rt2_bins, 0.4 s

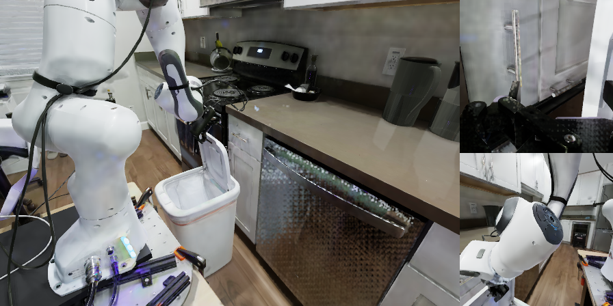R 534 297 -83, 71 -6 -70, -70 7 -71, 87. Camera -21 -498 360, 54 68 -49, 78 -63 0

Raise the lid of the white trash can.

0 149 127 128 129 126 128 0
